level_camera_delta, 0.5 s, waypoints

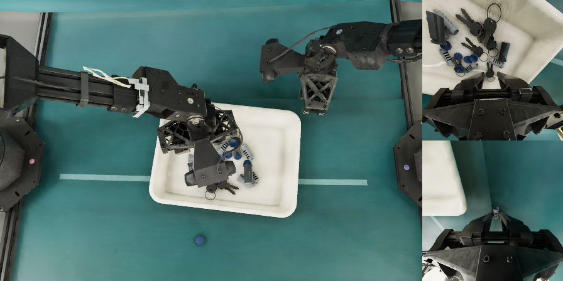R 203 776 347, 1 100 -1, 12 0 99, 17. L -39 783 234, -2 100 0, -96 -2 -26, 34. Camera 797, -2 96 29, 100 2 0

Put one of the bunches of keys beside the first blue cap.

R501500500500501499503 L500500501500499500476
